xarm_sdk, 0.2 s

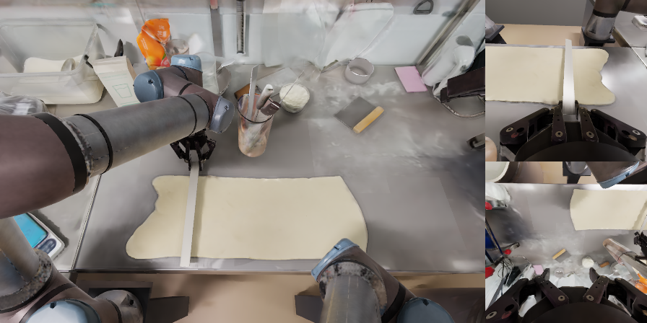R 373 -390 419, 46 0 -89, 1 100 0, 87. L 421 148 46, -54 2 -84, 3 100 0, 28. Camera 74 5 753, 46 -1 -89, 0 -100 1
right.set_servo_cartesian([372.7, -389.5, 419.4, 179.7, 27.6, 179.3])
right.set_gripper_position(845)
left.set_servo_cartesian([421.4, 148.0, 45.8, 179.9, -32.7, 178.5])
left.set_gripper_position(267)

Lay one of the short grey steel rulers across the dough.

left.set_servo_cartesian([418.4, 148.5, 32.7, 180.0, -32.7, 178.5])
left.set_gripper_position(0)
